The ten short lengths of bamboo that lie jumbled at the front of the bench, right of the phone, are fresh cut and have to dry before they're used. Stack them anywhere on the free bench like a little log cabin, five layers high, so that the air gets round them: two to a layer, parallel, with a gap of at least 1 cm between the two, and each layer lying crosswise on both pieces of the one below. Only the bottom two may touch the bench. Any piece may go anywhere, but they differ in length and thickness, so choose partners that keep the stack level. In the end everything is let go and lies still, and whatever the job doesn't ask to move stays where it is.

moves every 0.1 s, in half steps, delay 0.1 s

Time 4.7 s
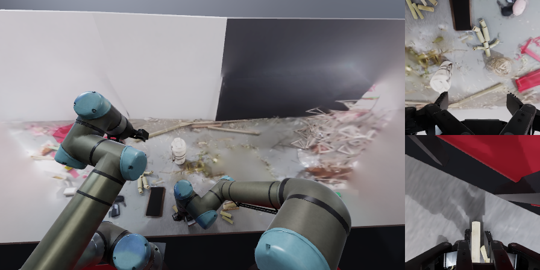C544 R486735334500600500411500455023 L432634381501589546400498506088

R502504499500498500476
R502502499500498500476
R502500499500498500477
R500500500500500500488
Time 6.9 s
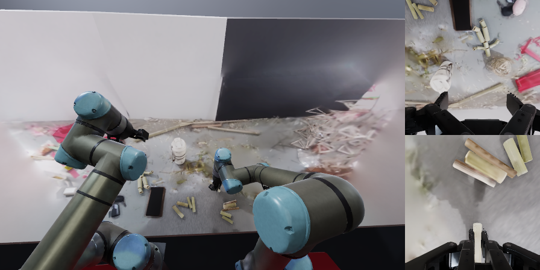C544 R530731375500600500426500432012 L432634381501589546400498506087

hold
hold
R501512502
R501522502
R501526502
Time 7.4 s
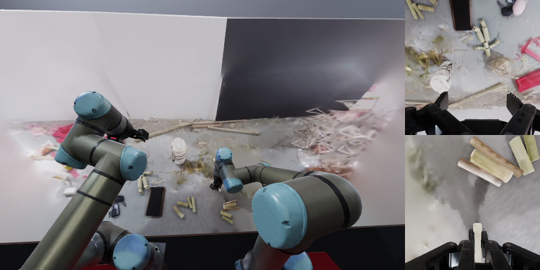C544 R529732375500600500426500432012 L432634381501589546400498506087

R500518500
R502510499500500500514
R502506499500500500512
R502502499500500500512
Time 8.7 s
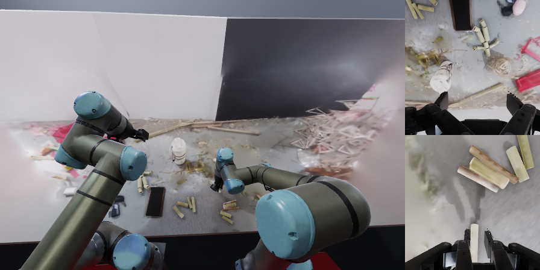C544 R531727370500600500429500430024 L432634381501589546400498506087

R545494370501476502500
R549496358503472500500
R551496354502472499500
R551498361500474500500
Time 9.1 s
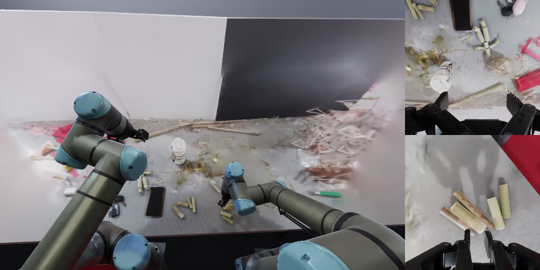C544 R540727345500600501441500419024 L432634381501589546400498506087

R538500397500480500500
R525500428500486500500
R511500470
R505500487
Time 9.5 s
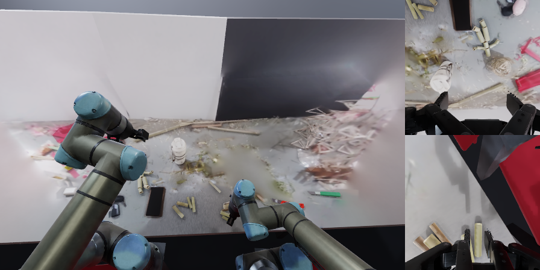C544 R545726330500600501450500413024 L432634381501589546400498506087

hold
hold
R500518500
R500536500
R500540500
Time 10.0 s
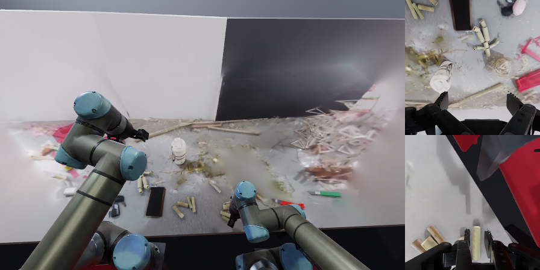C544 R545729330500600501450500414024 L432634381501589546400498506087

R500528500
R500520500
R502520499
R502516499
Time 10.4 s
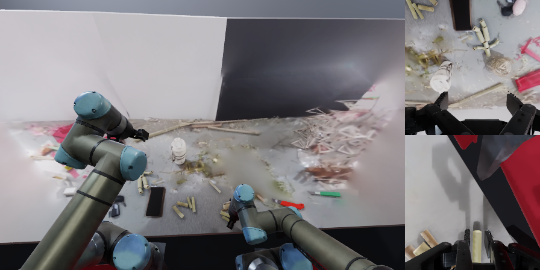C544 R545734330500600500450500414024 L432634381501589546400498506087

R500510500
R500504500500502500476
R500502500500502500476
R500500500500500500477
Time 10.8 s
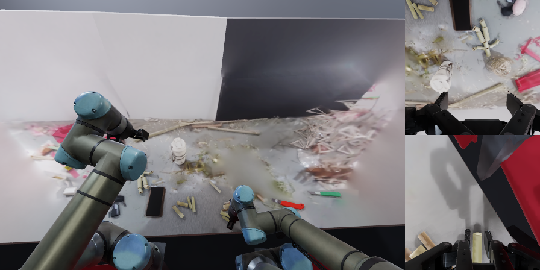C544 R545735330500600500449500414013 L432634381501589546400498506087

R500500500500500500487
R500500500500500500487
R500500500500500500487
R500482500
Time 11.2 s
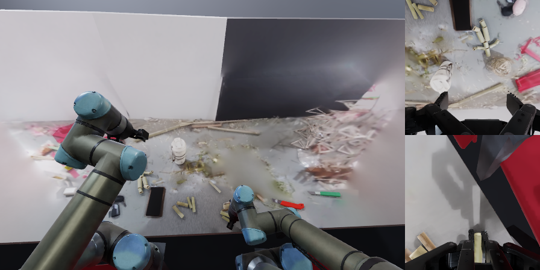C544 R545735330500600500449500414013 L432634381501589546400498506087

R500464500
R492452513500502500490
R486458525500506500490
R466474559500512500490
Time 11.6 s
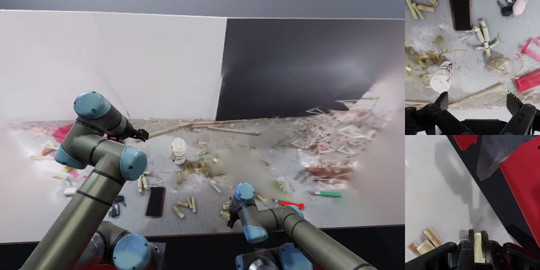C544 R544728332500600500448500414013 L432634381501589546400498506087

R450490582500518500490
R432500612500524500490
R425500622500528500490
R424502625500528500490
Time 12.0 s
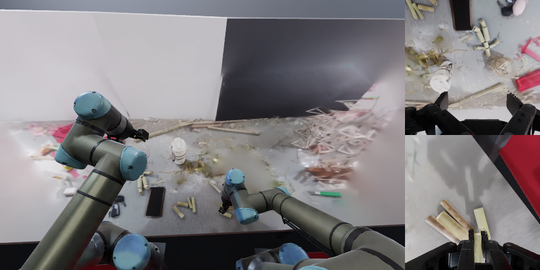C544 R534727350500600500437500423013 L432634381501589546400498506087

R426506621500526500490
R446512587500518500490
R462516561500514500490
R483512524
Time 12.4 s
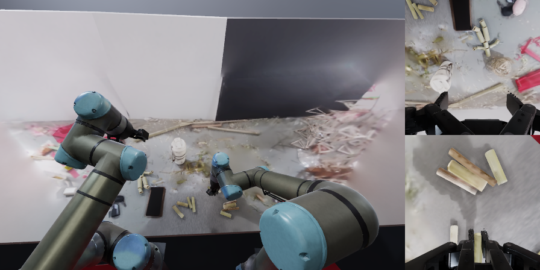C544 R524729367500600500427500432013 L432634381501589546400498506087

R491504511
hold
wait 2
R497514500
R497530500
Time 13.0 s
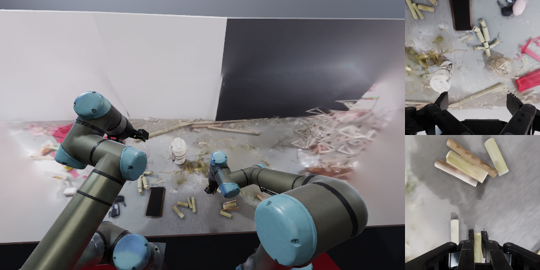C544 R522730369500600500426500433013 L432634381501589546400498506087

R499534498
R500526497
R502512499500498500515
R500508500500498500515
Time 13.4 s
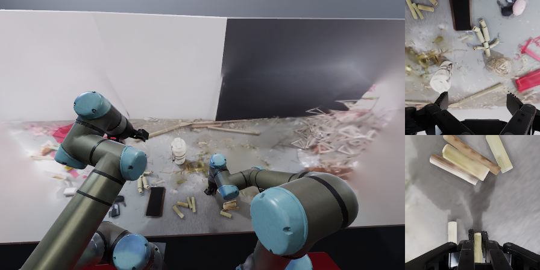C544 R522734369500600500426500433013 L432634381501589546400498506087

R500502500500498500515
R500502500500500500507
hold
hold
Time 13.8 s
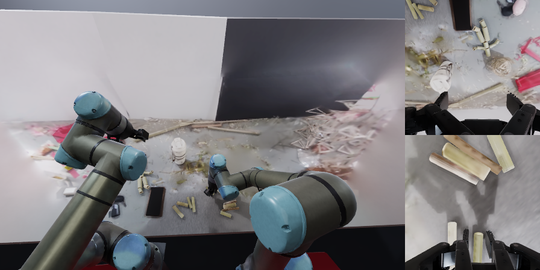C544 R522735369500600500427500432028 L432634381501589546400498506087

R502484499
R502468499
R510456486500494500500
R519458474500488500500
R547472435500472500500
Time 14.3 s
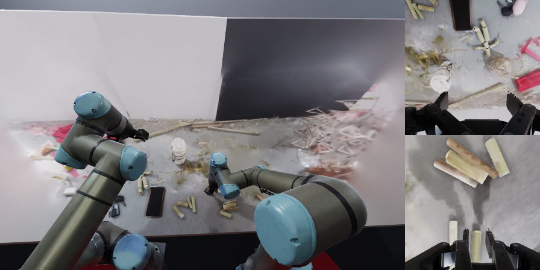C544 R524729366500600500429500430028 L432634381501589546400498506087

R566482407500460500500
R587494377500446500500
R590496370500442500500
R572500397500456500500
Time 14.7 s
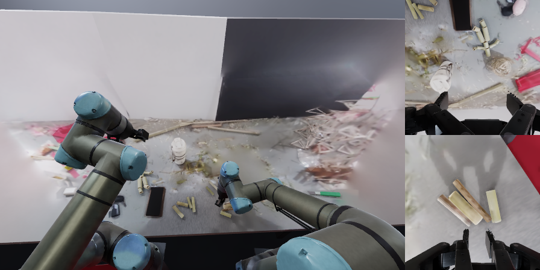C544 R537726346500600500453500411028 L432634381501589546400498506087

R548498429500470500500
R522498472500488500500
R511500487
hold
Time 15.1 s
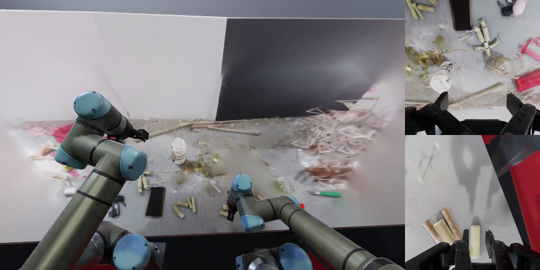C544 R543726337500600500466500406028 L432634381501589546400498506087

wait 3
R500516500
R500534500
R500538500
R500530500
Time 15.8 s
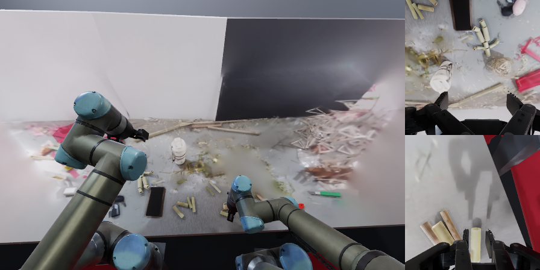C544 R544731337500600500465500406028 L432634381501589546400498506087

R500520500
R500520500
R500514500
R500510500
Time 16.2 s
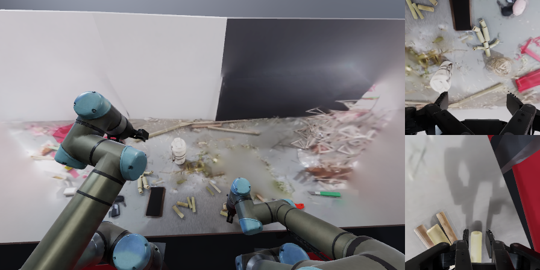C544 R543734337500600500465500406028 L432634381501589546400498506087

R500504500500502500472
R500502500500502500472
R500500500500500500473
R500500500500500500483
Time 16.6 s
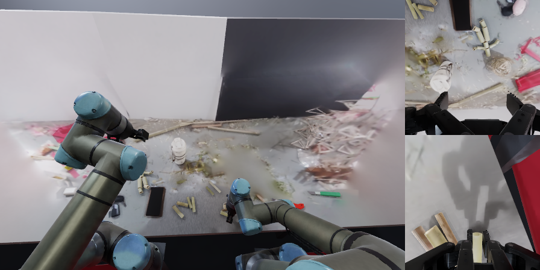C544 R543735337500600500465500406017 L432634381501589546400498506087

R500500500500500500483
R500500500500500500483
R500482500
R500464500
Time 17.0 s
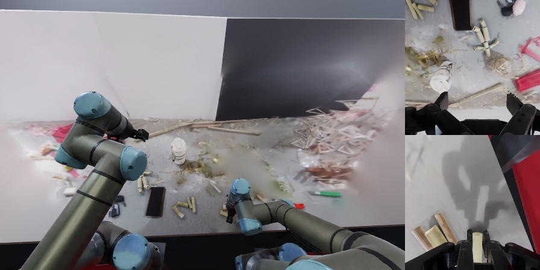C544 R544735337500600500465500406017 L432634381501589546400498506087

R495452513500494500490
R490456524500486500490
R475472555500464500490
R463484575500448503490
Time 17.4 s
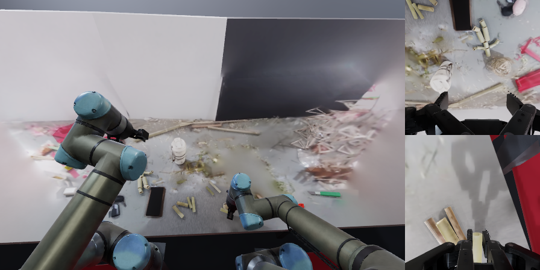C544 R542727341500600500473500404017 L432634381501589546400498506087

R451496604500430503490
R448496613500422503490
R444498621500416500490
R442498619498418501490
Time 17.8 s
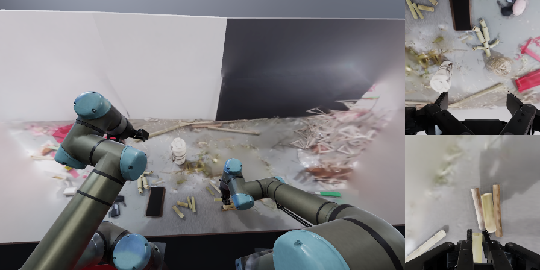C544 R533726361499600499520499402017 L432634381501589546400498506087

R443502614500422503490
R445506610500424503490
R459508581501442502490
R471510555500460500490
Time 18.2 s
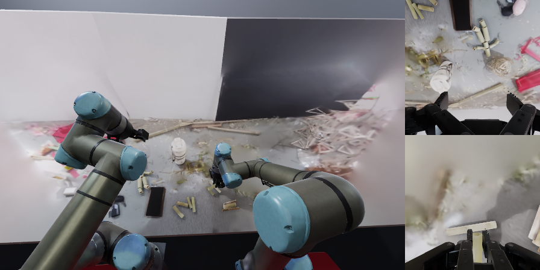C544 R524727381498600499562500422017 L432634381501589546400498506087

R488506521500484500490
R493502510500494500490
hold
hold
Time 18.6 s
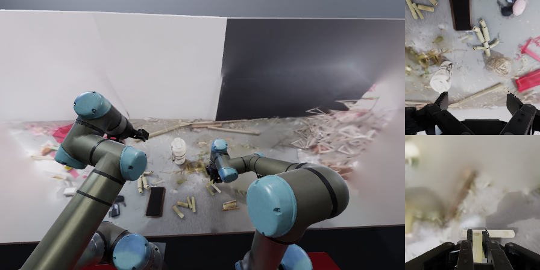C544 R523728384499600498567500426017 L432634381501589546400498506087

R497510500
R496522498
R496526498
R498520497
R499508498500498500514
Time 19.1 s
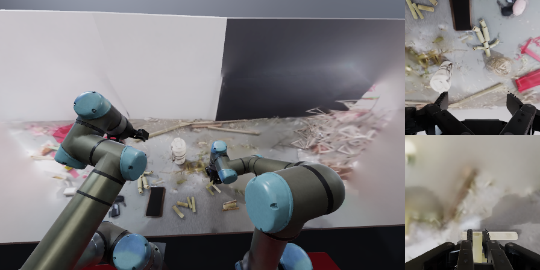C544 R523731384498600499567500426017 L432634381501589546400498506087

R499504498500498500514
R497502500500498500514
R497502500500500500507
hold
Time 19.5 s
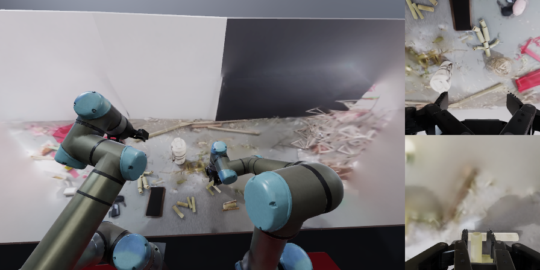C544 R522732384499600498568500426031 L432634381501589546400498506087

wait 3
R500484500
R500466500
R513456491500504500500
R524458483500510500500
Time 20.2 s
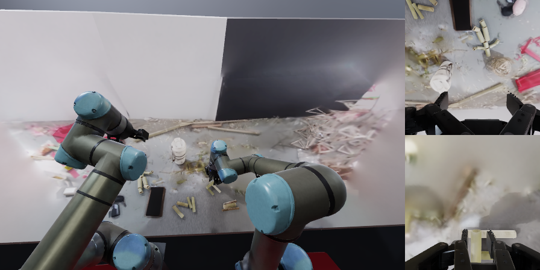C544 R522727384499600498568500426031 L432634381501589546400498506087

R558474457500524500500
R581488438502534499500
R609500415500544497500
R621500407500548497500
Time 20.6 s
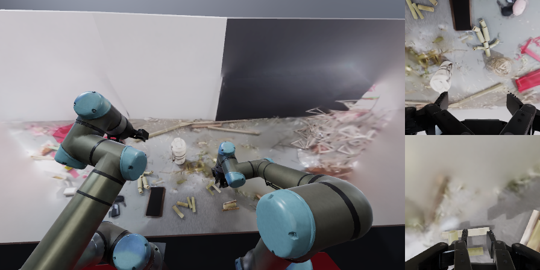C544 R535724373499600499553500415031 L432634381501589546400498506087

R625500407502550499500
R621504407502548499500
R590510434502536499500
R562516453500524497500
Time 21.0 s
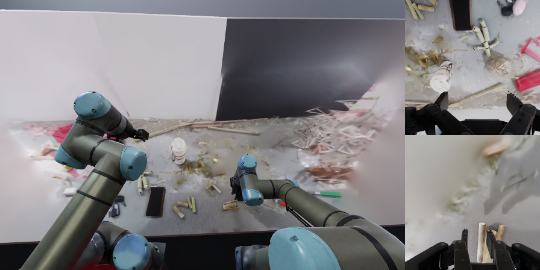C544 R556725357500600500526500404031 L432634381501589546400498506087

R528510480500510500500
R513504491
hold
hold
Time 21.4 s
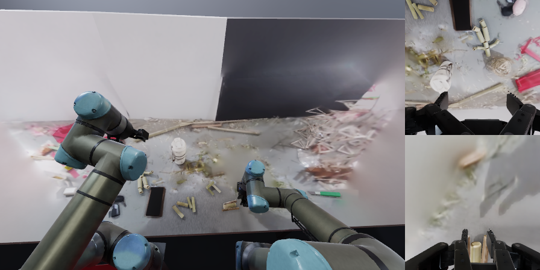C544 R559726354500600500522500403031 L432634381501589546400498506087

hold
R501518502
R501534502
R502538499
R502528499
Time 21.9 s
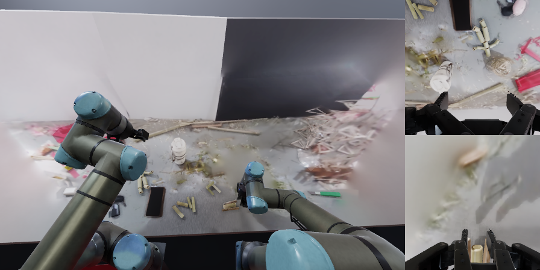C544 R559730354500600500522500403031 L432634381501589546400498506087

R502522499
R500522500
R499516498
R499510498
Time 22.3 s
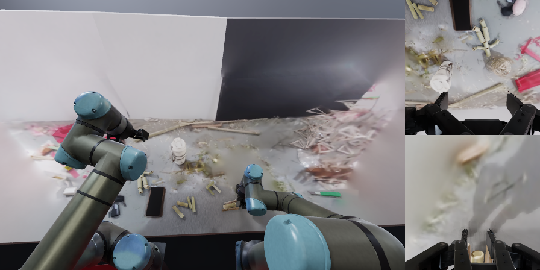C544 R560734354500600500522500402031 L432634381501589546400498506087

R484504494
R468502493
R456500490
R454500491
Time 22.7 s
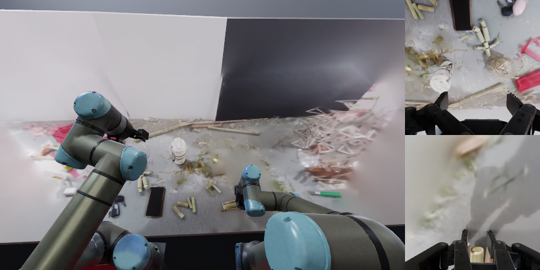C544 R555735353500600500522500402031 L432634381501589546400498506087

R471500494502500499469
R486500498502500499469
R500498500500500500470
R499500498500500500482
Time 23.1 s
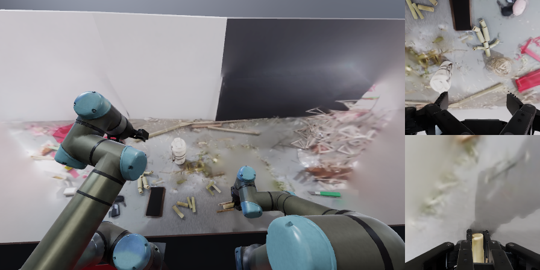C544 R552735353500600500522500402018 L432634381501589546400498506087

R499500498500500500482
R501500502500500500482
hold
hold
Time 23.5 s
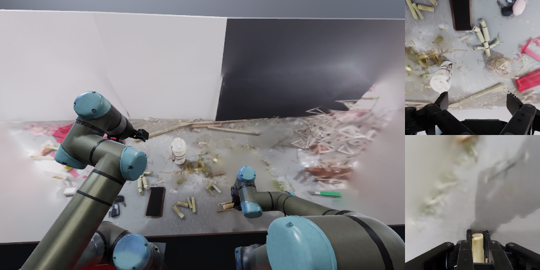C544 R552735352500600500522500402018 L432634381501589546400498506087

hold
hold
R500482500
R500464500
R489452513500494500490
